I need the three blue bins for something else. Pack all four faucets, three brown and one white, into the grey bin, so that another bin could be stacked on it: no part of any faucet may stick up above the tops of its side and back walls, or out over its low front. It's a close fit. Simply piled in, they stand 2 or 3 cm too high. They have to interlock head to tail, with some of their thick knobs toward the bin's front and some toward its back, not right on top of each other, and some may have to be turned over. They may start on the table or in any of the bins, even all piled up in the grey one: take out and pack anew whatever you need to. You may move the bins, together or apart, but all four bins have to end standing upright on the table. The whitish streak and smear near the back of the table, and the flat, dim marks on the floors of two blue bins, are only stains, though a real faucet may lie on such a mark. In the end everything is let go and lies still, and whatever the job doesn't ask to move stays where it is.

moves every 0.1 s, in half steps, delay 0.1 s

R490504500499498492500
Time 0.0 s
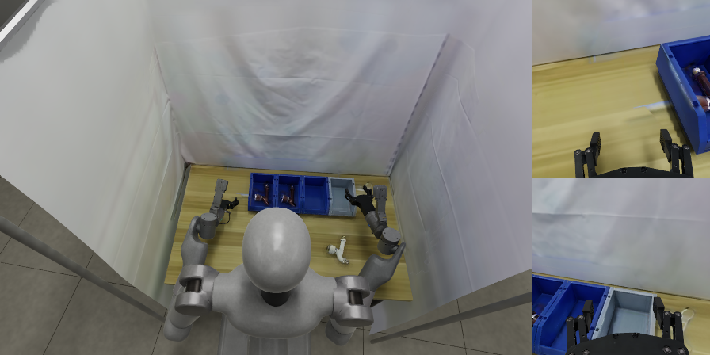C557 R600760413479526594598501521071e581789293 L466797420518558579598500479070e433787298

R480506499495496485500
R464510500492492475500
R456514501491488467500
R449516500490486465500
R449516500490486465500
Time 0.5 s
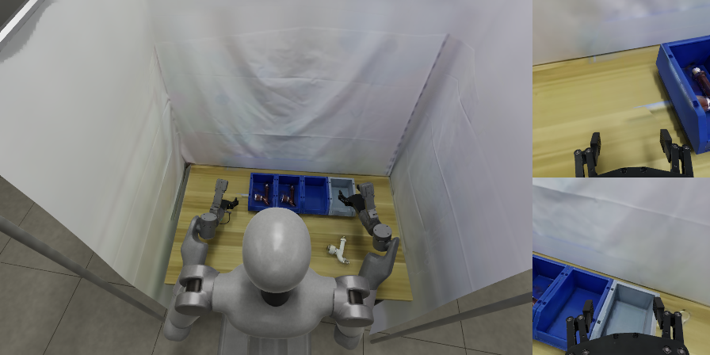C557 R592762413480535591595482528071e588787292 L466797420518558579598500479070e433787298

R447516498490484465500
R447516498488484465500
R445516501488482465500
R444512503488480465500
R444514503487480468500
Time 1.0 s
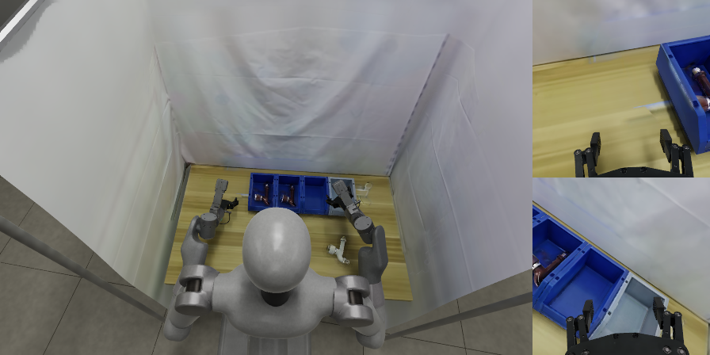C557 R579767413481550584580459543071e603781294 L466797420518558579598500479070e433787298

R442514503489478467500
R440516506487478470500e548458569
R440518508485478472500e539452581
R435516513484476474476
R435518513484476474476
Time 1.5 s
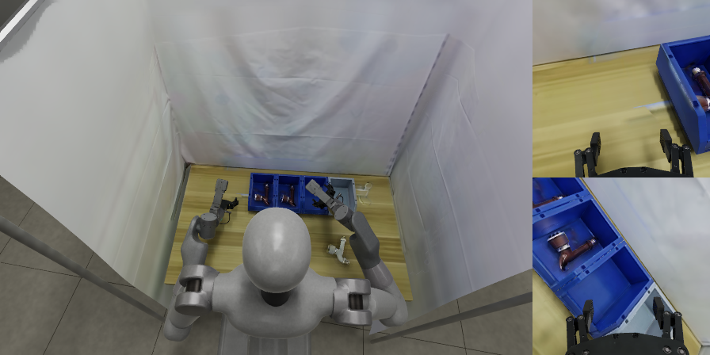C557 R564772414481566572557448563067e616769310 L466797420518558579598500479070e433787298

R434514515484476476484
R434516517482476479500
R458508515488484486500
R454508516487486492500e492450566
R442518517482484491500e484444576
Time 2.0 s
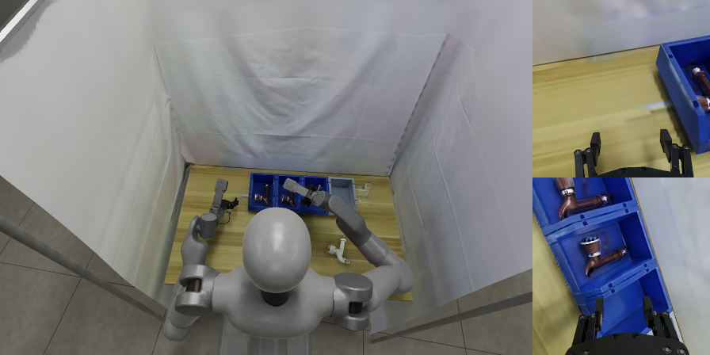C557 R548777416480580557535452580047e617757332 L466797420518558579598500479070e433787298

R449512520486486490500
R446514519485488494500
R438520520479486495500
R436520520479486495500e452456565
R437520522479490497500e451456561
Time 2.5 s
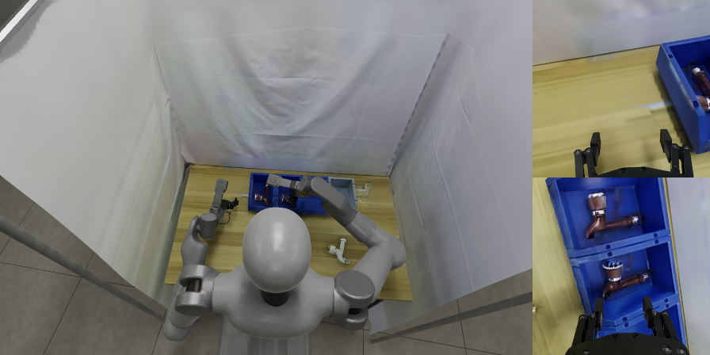C557 R533783420478590539521465591047e609747349 L466797420518558579598500479070e433787298

R440520528479490497500
R435522525478490500500
R462512514486494500500
R460514515486494500500e460468529
R446522519480492501500e439460536
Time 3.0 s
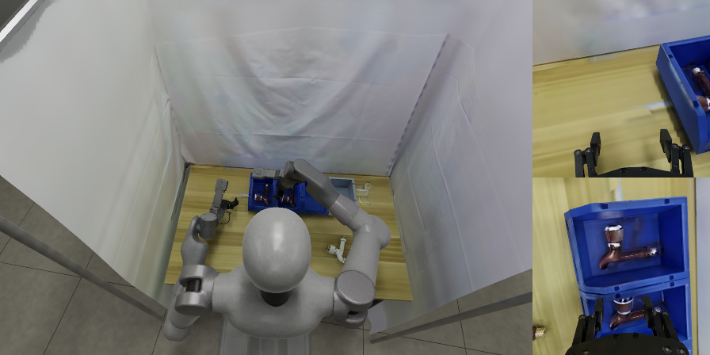C557 R520788424476595521513482597047e595740360 L466797420518558579598500479070e433787298

R443518525482492499500
R462512516488496500500
R470510513490496500500
R469514511488496500500e450468516
R467512509488496502500e452464516
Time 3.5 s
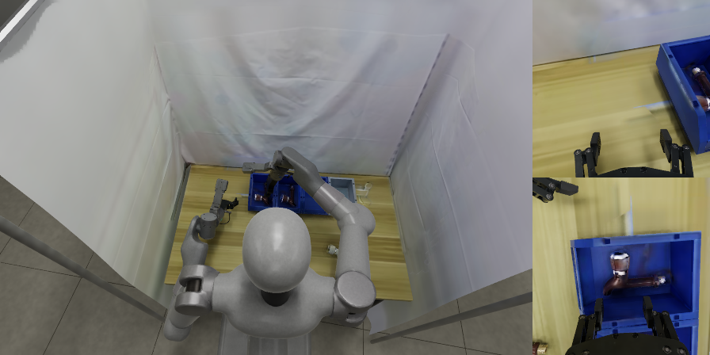C557 R508793428474597505508497600047e581734367 L466797420518558579598500479070e433787298

R482506515494496499500
R484506511494498499500
R487506504
R488504504496498501500
R488504504e476474504
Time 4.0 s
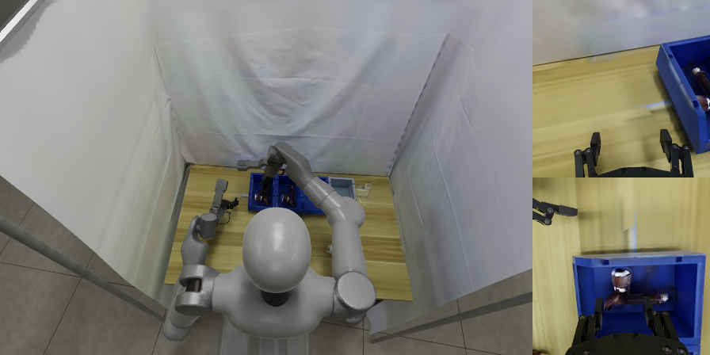C557 R503794430474597499505503600047e571729369 L466797420518558579598500479070e433787298

R487504504496498501500e474470504
R498504511
R493504505498498498500
R492502501
R496500501
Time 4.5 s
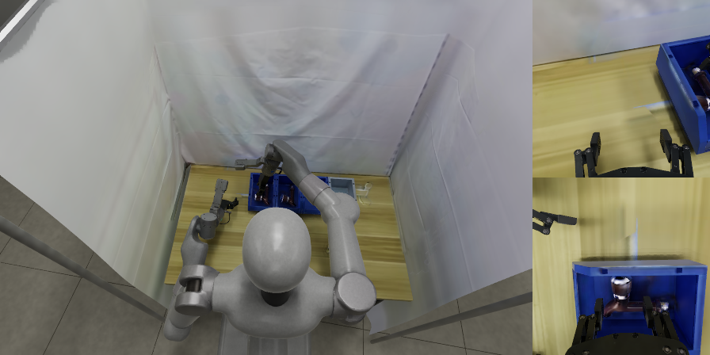C557 R501795431474596495503506600047e566726369 L466797420518558579598500479070e433787298

Re494488501
Re494488501
R505500505
hold
hold
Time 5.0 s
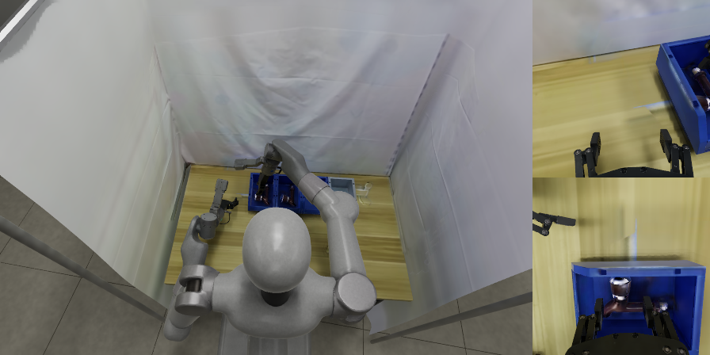C557 R501795431474596495503506600047e565724370 L466797420518558579598500479070e433787298

hold
hold
hold
hold
R504522497497500496500
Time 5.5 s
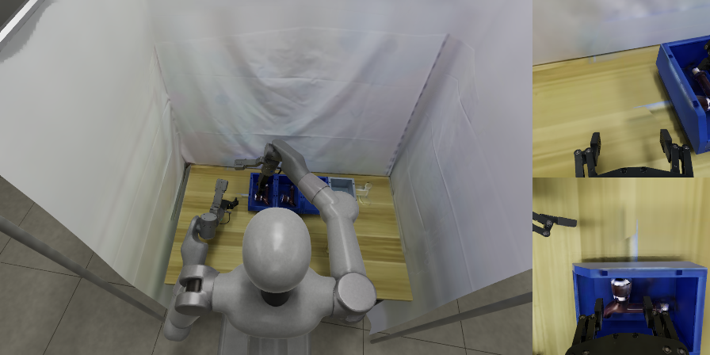C557 R500796431474596495503506600047e564725370 L466797420518558579598500479070e433787298

R505544495497500492500
R507554491498500490500
R505550493499500492500
R503532495
R501526496
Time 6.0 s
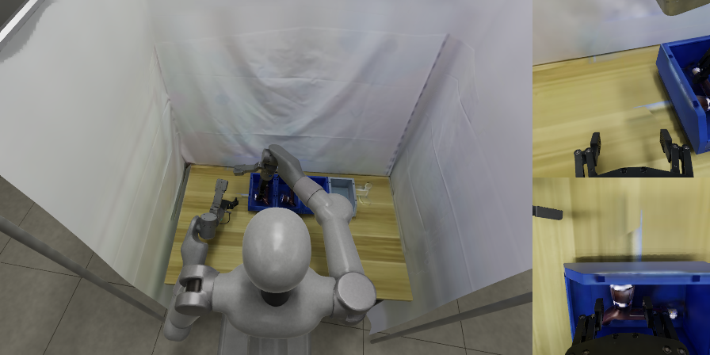C557 R501805430479598494504507600047e560728369 L466797420518558579598500479070e433787298

R500526498
R499520496e490496500
R497516496e490492500
R507514505
R500516500
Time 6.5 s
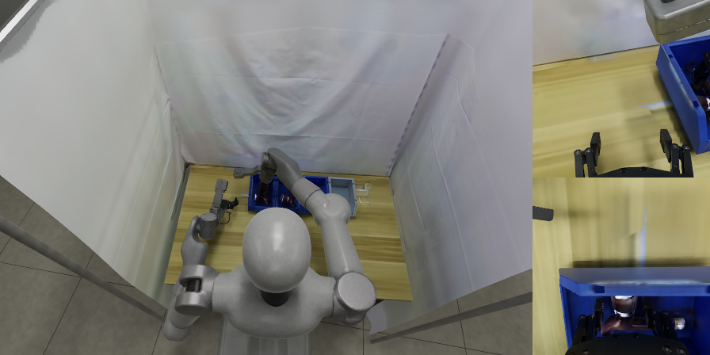C557 R501810430479598494504507600047e558729369 L466797420518558579598500479070e433787298

R498512498
R498512498
R498514498
R499516496
R500514498
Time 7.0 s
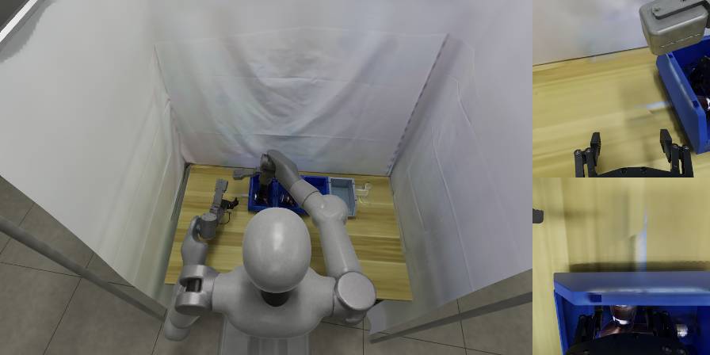C557 R500813430479598494504507600047e557730368 L466797420518558579598500479070e433787298

R500508498500500498472
R500504498500500498472
R502502498500500498482
R502502500500502500487
R502502500500502500487
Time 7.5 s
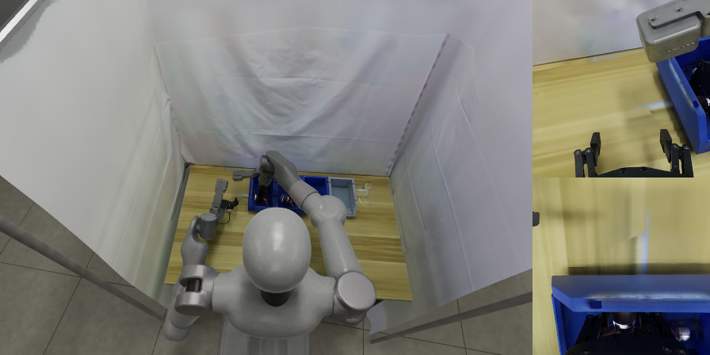C557 R500814430480598494504507600032e556731368 L466797420518558579598500479070e433787298

R502502500500500500487
hold
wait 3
R502478500
R502456500
R499434504
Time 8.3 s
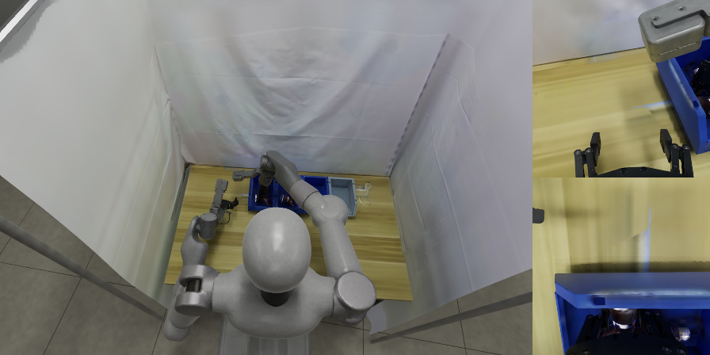C557 R501812429480598494504507600032e557729368 L466797420518558579598500479070e433787298

R495426505
R497422505
R501422504
R512426502
R524430500
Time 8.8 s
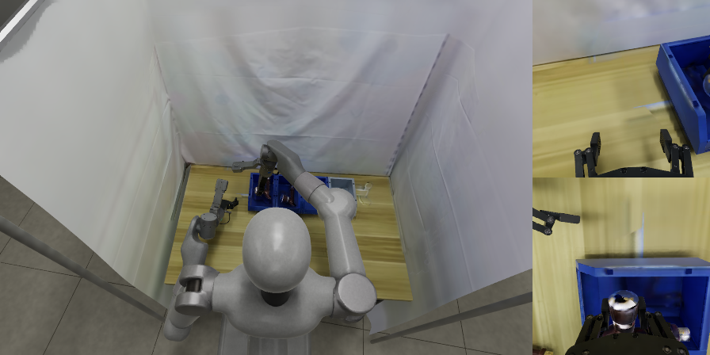C557 R501795429480598493504507600032e562720370 L466797420518558579598500479070e433787298

R546448499500496500490e549452500
R562466496e560456496
R571478501504496497490
R566486497
R568492493502496500490
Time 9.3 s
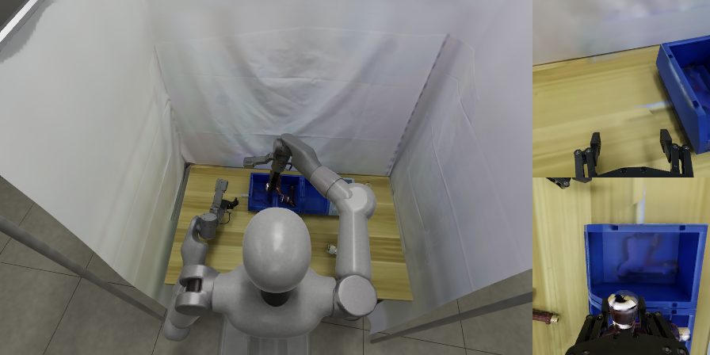C557 R515786428480598493501508600032e575711369 L466797420518558579598500479070e433787298

R574496492500494500490
R544494497e531472489
R544496497e529468489
R562494496504496497490
R576496496502496500490
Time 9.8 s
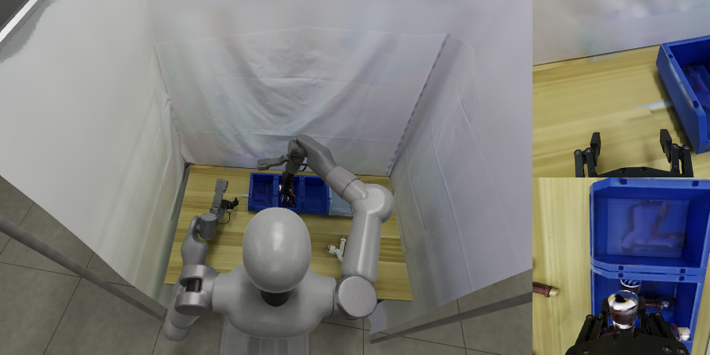C557 R529786426481598492498508600032e587707366 L466797420518558579598500479070e433787298

R544494497
R544496495500498500490
R558496493500494500490e530474483
R574496494e537472478
R549492500
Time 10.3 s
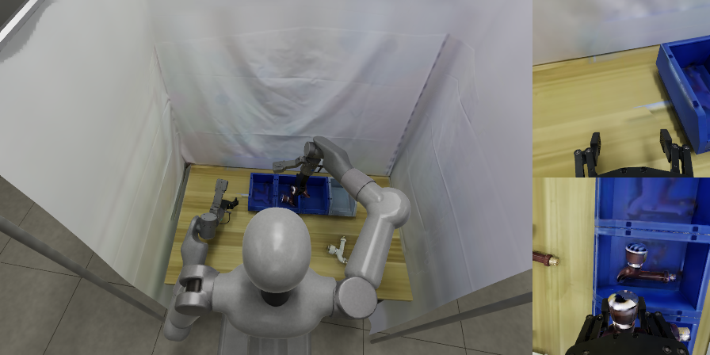C557 R544786424480598491494508600032e597704362 L466797420518558579598500479070e433787298

R546494499502498500490
R558496493502494500490
R574496492
R544496495e512478486
R544496497500496500490e510476486
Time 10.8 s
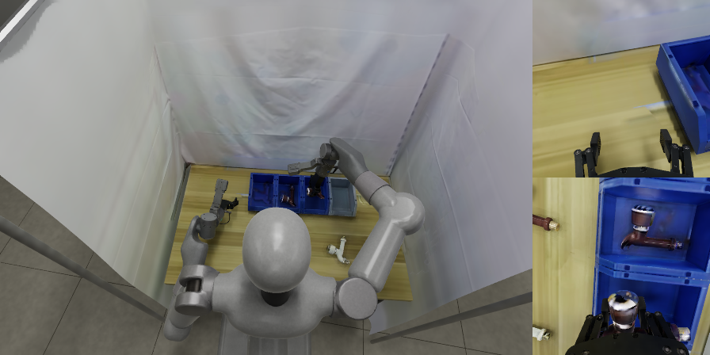C557 R559786423481598491492507599032e605702357 L466797420518558579598500479070e433787298

R560494496502494498490
R576494496502496500490
R546494497
R544496497
R558498495500496500490e514488486
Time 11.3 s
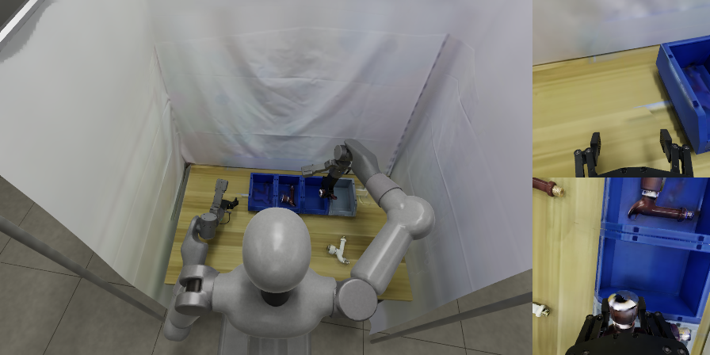C557 R572786421481598491488507599032e609700353 L466797420518558579598500479070e433787298

R568498495e516490483
R546496499
R534504499502498500490
R530510499
R530512499
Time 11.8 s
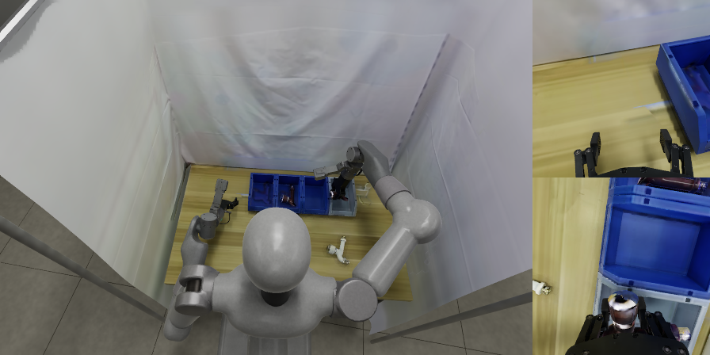C557 R584787420482598491485507599032e613699351 L466797420518558579598500479070e433787298

R524510498
R520508499500498500490
R512504500
R506506501
R504508501
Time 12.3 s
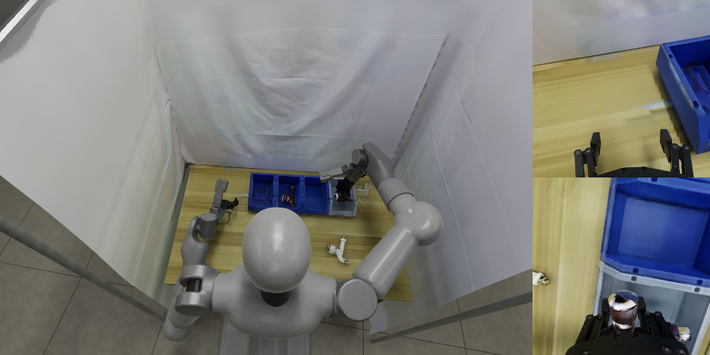C557 R589790419482598490484507599032e614701350 L466797420518558579598500479070e433787298

R502510502
R502510502
R502510502
R502506502
hold
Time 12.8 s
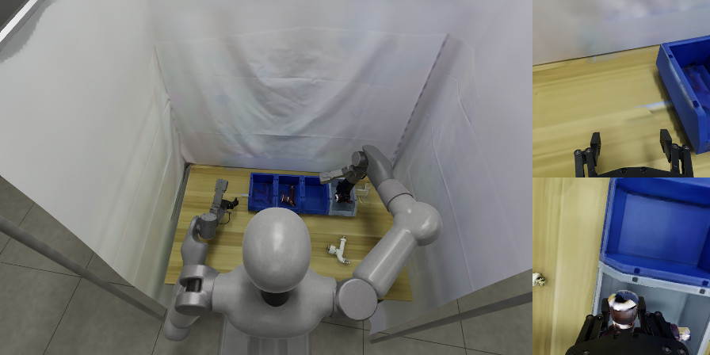C557 R590792419482598490485507599033e614702350 L466797420518558579598500479070e433787298

hold
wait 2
R501512506
R504526510504498499490
R501548506
R500556500
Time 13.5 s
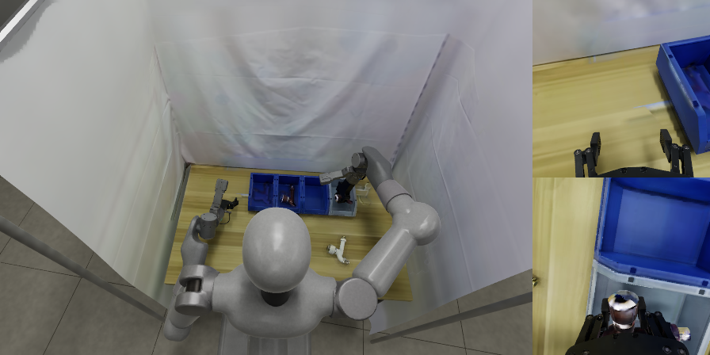C557 R591796421482598492484505599033e614704351 L466797420518558579598500479070e433787298

R499538496
R497532496
R498534500
R498538498
R500524500
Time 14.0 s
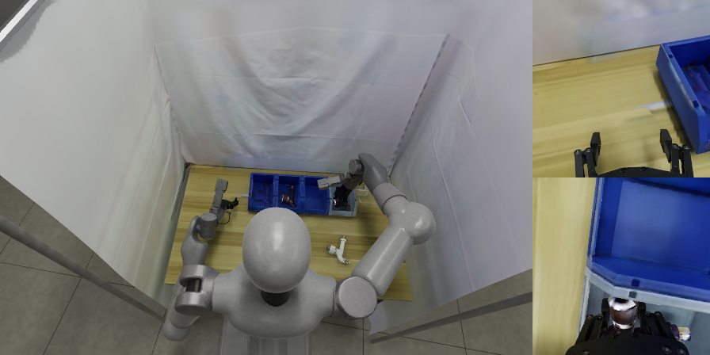C557 R591806420482598492484505599033e613708353 L466797420518558579598500479070e433787298

R498518498
R498518500
R498518498
R498516500
R498510500
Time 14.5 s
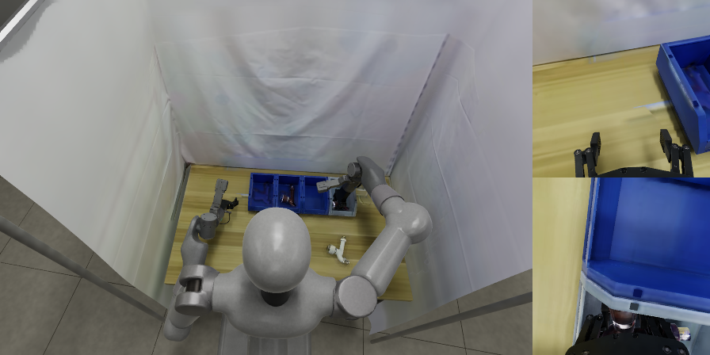C557 R591811420482598492484505599033e612711354 L466797420518558579598500479070e433787298

R498510500
R498512500
R498514498e502516500
R498508498e502514500
R496502501
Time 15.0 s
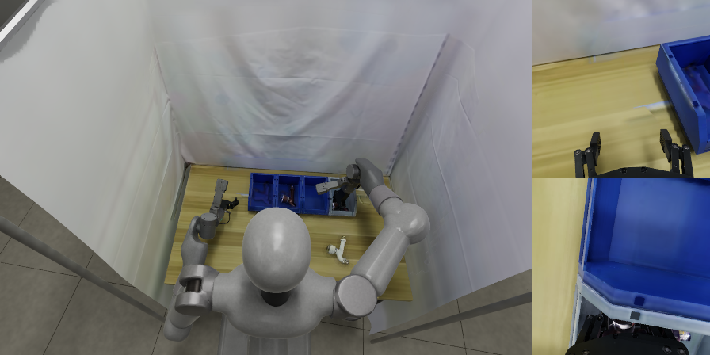C557 R591814420483598492483505598033e612713354 L466797420518558579598500479070e433787298

hold
hold
hold
hold
R498500498498500500514
R498500498500500500506
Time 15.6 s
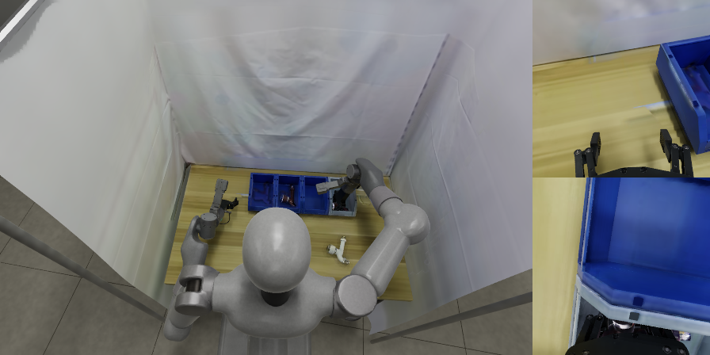C557 R591814420482598492484505599033e612714354 L466797420518558579598500479070e433787298

hold
hold
hold
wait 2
R504486501
R507474503
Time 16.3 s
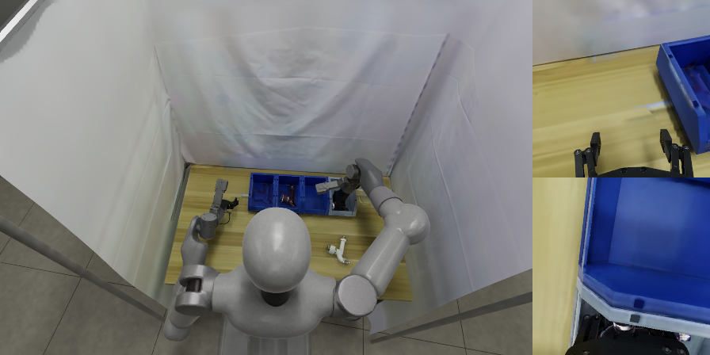C557 R591814420482598492484505599038e612713354 L466797420518558579598500479070e433787298

R507452505
R505438503
R498420502
R492408499500502502500
R467414485502506500516
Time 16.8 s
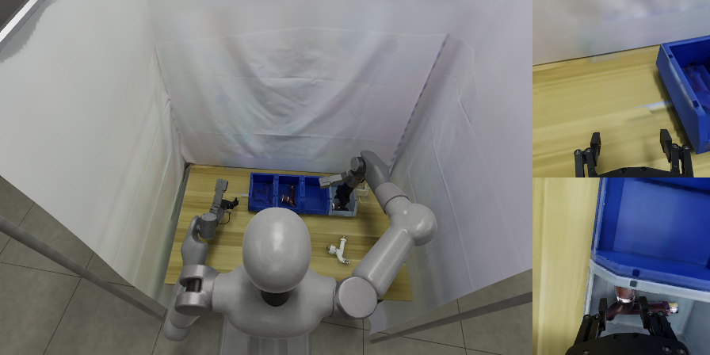C557 R592799420483598491484506599038e614707351 L466797420518558579598500479070e433787298

R447428470504508497516
R437458462504508497511
R437484462504508497500
R436496458502508498500
R461498472
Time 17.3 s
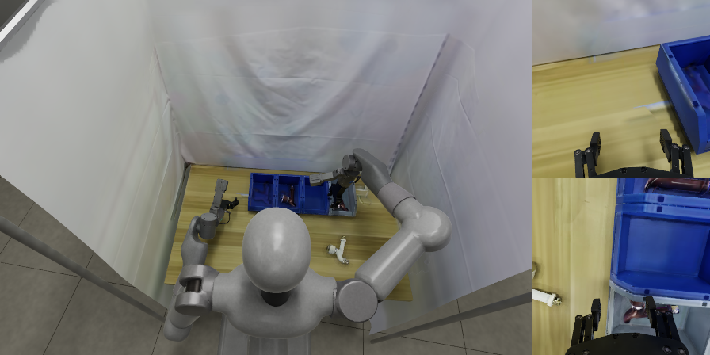C557 R579788412485599495493504600054e618698345 L466797420518558579598500479070e433787298

R459498474502504500500
R448498466504508497500
R436498458502508498500
R459498474
R459498474502504498500
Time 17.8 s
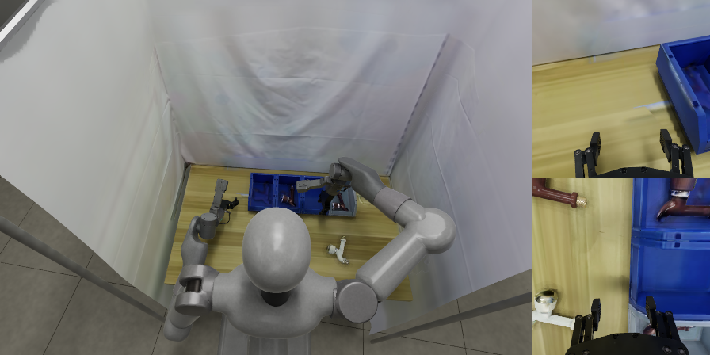C557 R567788404487599497500503600054e619696343 L466797420518558579598500479070e433787298

R446498466504508497500
R434498456504508497500
R459500472
R459502470500502498500
R448502464502508498500
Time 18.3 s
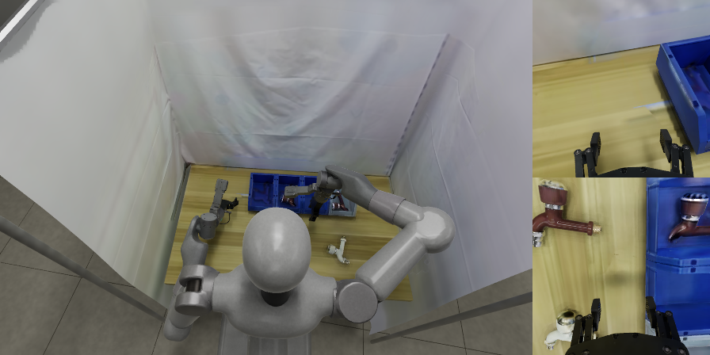C557 R556787397489599501508500600054e618696344 L466797420518558579598500479070e433787298

R434500456502508498500
R459502470
R457502471502502500500
R448502464502508498500e479506522
R434502454502506498500e472510529
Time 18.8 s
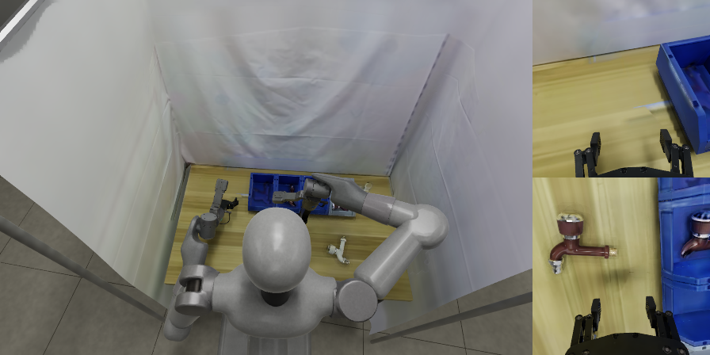C557 R544787389491600504516498599054e615698348 L466797420518558579598500479070e433787298

R461500474
R459502470502504500500
R448504464502510498500
R447504462503506495500e448468527
R468502477e460466515
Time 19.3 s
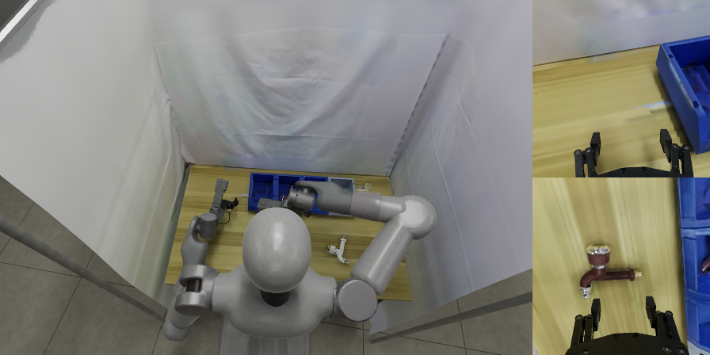C557 R531788380493600506523496597054e608697353 L466797420518558579598500479070e433787298

R475508484502502498500
R475516484502504498500
R475518482
R481514485502502498500e454456503
R486512488e453446497
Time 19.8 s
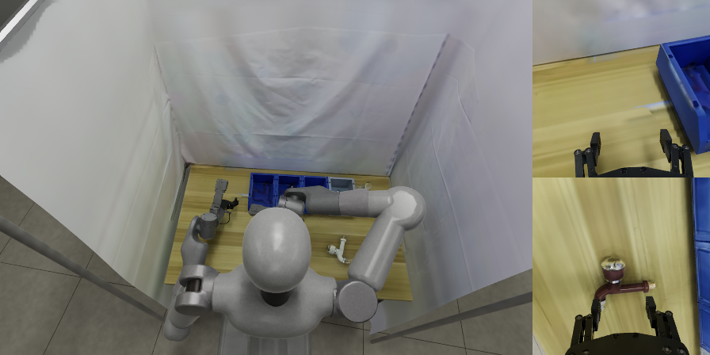C557 R524791376494600507526495596054e599691357 L466797420518558579598500479070e433787298

R495506497
R497508496
R497512496e479480497
R499514496e475476496
R502512500
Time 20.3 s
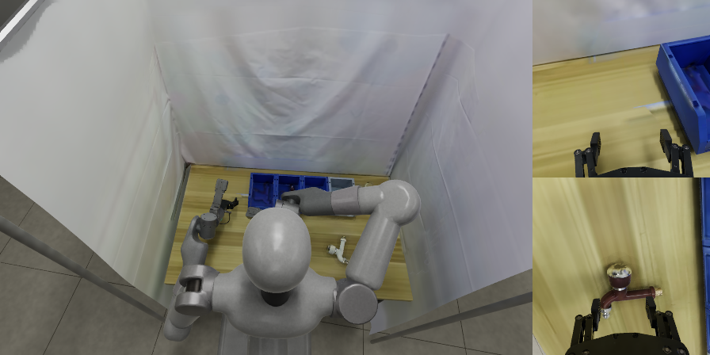C557 R522793375495600508527494596054e592684357 L466797420518558579598500479070e433787298

R500514498
R497510496
R500506498e488488498
Re489488496
hold
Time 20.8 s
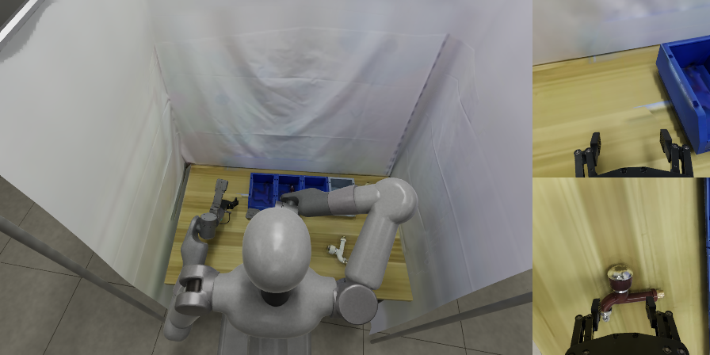C557 R522795375495600508526493596054e590682356 L466797420518558579598500479070e433787298

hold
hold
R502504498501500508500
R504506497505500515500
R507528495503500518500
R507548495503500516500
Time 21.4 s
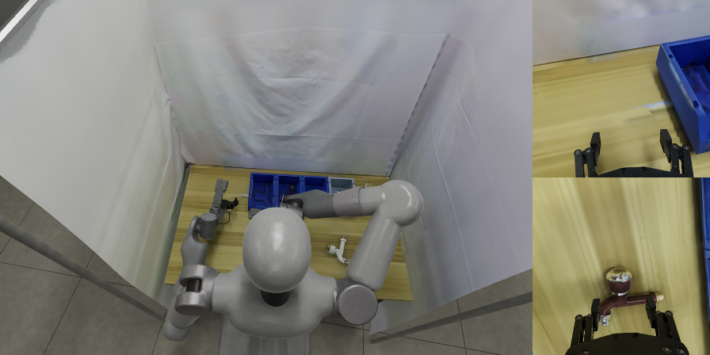C557 R522796375488599511526493596054e593684356 L466797420518558579598500479070e433787298

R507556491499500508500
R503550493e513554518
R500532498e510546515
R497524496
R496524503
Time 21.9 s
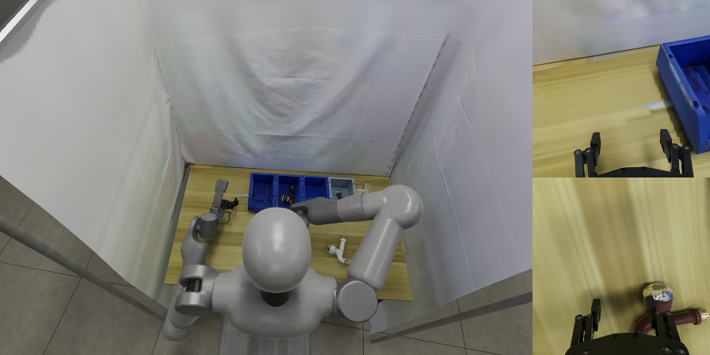C557 R523807374483598511526494596054e598694358 L466797420518558579598500479070e433787298

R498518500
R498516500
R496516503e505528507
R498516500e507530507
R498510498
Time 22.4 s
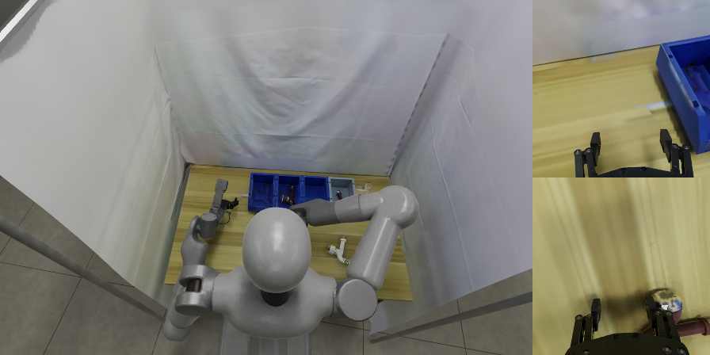C557 R522811375483598511526493596054e598698360 L466797420518558579598500479070e433787298

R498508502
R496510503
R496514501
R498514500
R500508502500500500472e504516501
